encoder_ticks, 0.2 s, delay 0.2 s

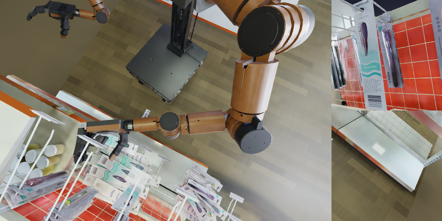R joints 93 -100 53 32 -82 -117 -9, 483 -551 721, 70 13 -71, -14 99 5, 150, tips -94 -46 167, -185 -207 114, -161 -231 111, -37 -90 44, -19 -109 35. L joints -116 -49 -57 88 -130 -1 -9, 808 284 981, 79 57 -20, 58 -62 53, 85, tips -95 67 155, -127 155 153, -104 175 151, -37 91 43, -18 109 35. Torso joints 611. Base. Head 24 29. Camera 591 438 1605, -14 -11 -98, -61 79 0
3102,912,2653,2410,1118,715,1944,150,-94,-46,167,-185,-207,114,-161,-231,111,-37,-90,44,-19,-109,35,725,1493,1397,3048,564,2037,1943,85,-95,67,155,-127,155,153,-104,175,151,-37,91,43,-18,109,35,611,0,0,2048,2323,2373

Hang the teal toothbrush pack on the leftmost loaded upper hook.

3102,912,2653,2410,1118,715,1944,150,-94,-46,167,-184,-207,115,-161,-231,111,-37,-91,43,-19,-109,34,667,1240,1342,2855,704,2294,1725,84,-94,67,155,-127,155,153,-104,176,151,-37,91,43,-18,109,35,611,0,0,2048,2323,2373
